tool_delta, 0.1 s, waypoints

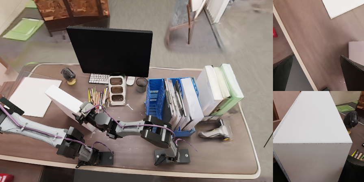R -320 721 335, -85 -14 51, 52 0 86, 63. L -574 618 233, -61 69 40, 55 -1 84, 87. Camera 976, 0 84 54, 100 0 0

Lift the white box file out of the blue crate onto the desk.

R486499495501494499459 L500501500500500499500
